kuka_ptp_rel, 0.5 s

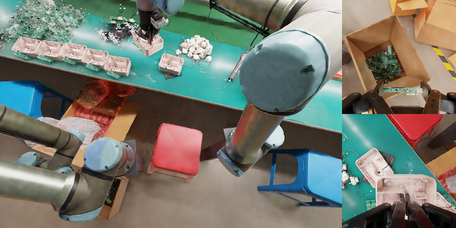R joints 118 -71 85 -105 -91 -1, 485 103 217, 0 0 -100, -50 86 0, 3. L joints 153 -38 148 -191 -74 24, -71 630 -195, -32 0 -95, -59 78 20, 70. Camera -87 121 790, 34 -11 -94, -13 -99 7

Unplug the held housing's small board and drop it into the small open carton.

R: GRIP(0.0)
L: PTP_REL {A1 6.02, A2 4.63, A3 -0.10, A4 -0.71, A5 1.06, A6 -1.48}
L: GRIP(30.2)
